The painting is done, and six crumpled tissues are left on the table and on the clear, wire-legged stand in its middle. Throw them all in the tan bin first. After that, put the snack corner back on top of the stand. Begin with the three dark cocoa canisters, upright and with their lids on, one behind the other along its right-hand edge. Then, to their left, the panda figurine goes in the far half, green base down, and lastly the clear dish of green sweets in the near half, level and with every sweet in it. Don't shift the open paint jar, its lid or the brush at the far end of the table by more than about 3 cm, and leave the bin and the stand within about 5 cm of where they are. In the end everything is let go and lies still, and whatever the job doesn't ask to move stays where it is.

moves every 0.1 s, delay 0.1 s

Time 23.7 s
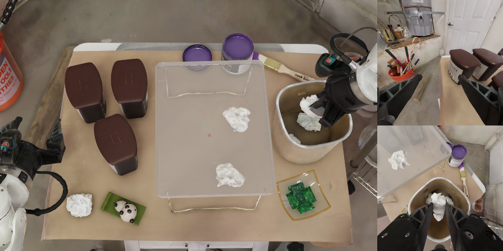C567 R556720355469593520555500583020e584610279 L419735353510546588600495492085e410709217

R499491498500502500540
R489490491501507500540
R482494485501512500522
R475495478500514501509
R474495476500515501500
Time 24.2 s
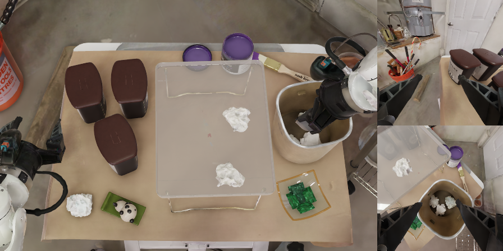C567 R552717351473593526567499574074e585605274 L419735353510546588600495492085e410709217

R472495475500515501500
R473495475500515501500
R473494476500515501500
R473494476500515501500
R472495476500515500500
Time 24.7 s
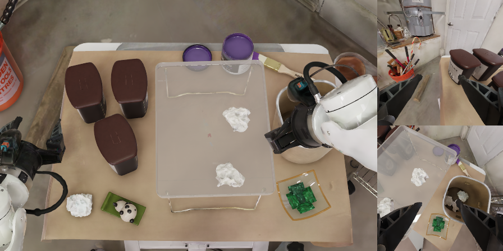C567 R540715339481592534587500550075e584599268 L419735353510546588600495492085e410709217

R473495476500515500500
R473495477500515500500
R474495477500515500500
R474494477501515500500
R475494478501515500500e508513512
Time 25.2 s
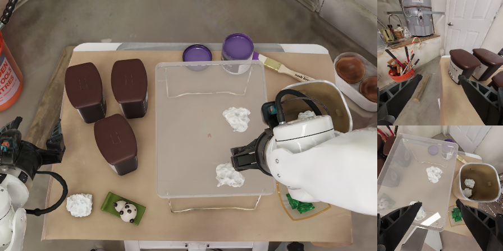C567 R527712327492592539598500520075e577595268 L419735353510546588600495492085e410709217

R484497486500507500500e522521514
R481499486499506502500
R484498487500510500500
R480498485500508502500e517540525
R485499490500505502500
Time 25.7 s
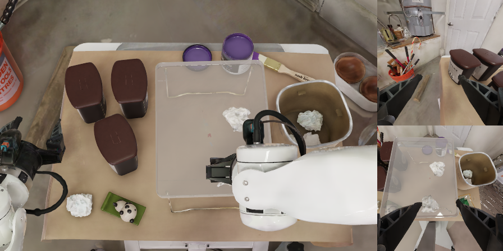C567 R520710320501591541600499500075e583606276 L419735353510546588600495492085e410709217

R488499491499504501500
R492498493500504500500e500517512
R491499494500504501500
R492499494500504501500
R493499495500503500500e498514510
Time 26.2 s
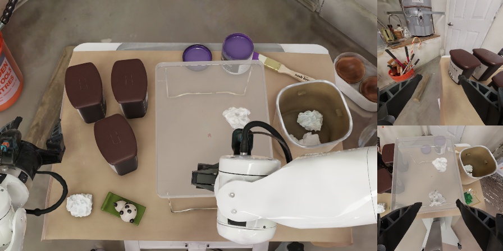C567 R515709316504591541600500491075e584615282 L419735353510546588600495492085e410709217

R493500495500503500500e499516510
R493500495500503501500
R495499497
R498499499e501509504
Re502509504
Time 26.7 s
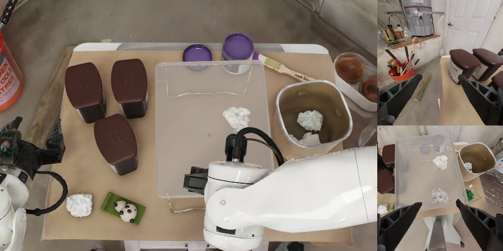C567 R513709314505591541599500487075e583619286 L419735353510546588600495492085e410709217

hold
hold
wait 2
R500504502500494500495
R500507504500488500495
R502510503499485500500
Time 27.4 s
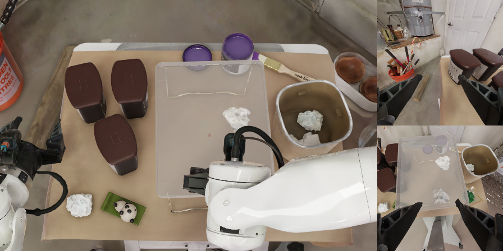C567 R513709315502591541600500493072e585622286 L419735353510546588600495492085e410709217

R502511504499484500500e517514494
R502512504500484500500e517515494
R501512503500483500500
R501514503499484499500
R501516505499485500500
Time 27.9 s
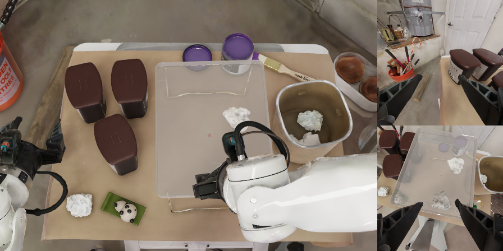C567 R512715317490591540597500525070e593627283 L419735353510546588600495492085e410709217

R501519508500490500500
R501523509499496500500
R499515504499498500460
R500505501500500499460
R499500500500500500472
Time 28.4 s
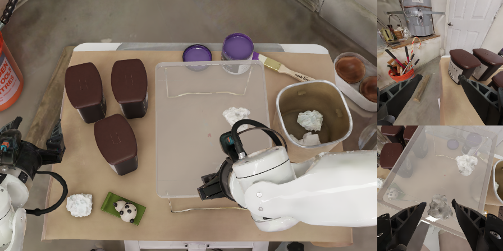C567 R512723321485591538593500537049e594631283 L419735353510546588600495492085e410709217

R500500500500500500486
R500500500500500500487
R500500500500500500487
R504489503500499500490
R508477505499498500490
R512473511499497500490
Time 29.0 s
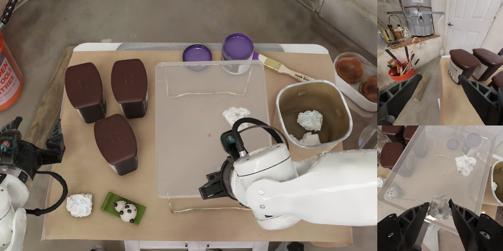C567 R513720321485592536592500539042e595630282 L419735353510546588600495492085e410709217

R515476514499497500490
R517478514499497500490
R517478514500497500490
R510487509
R503495504
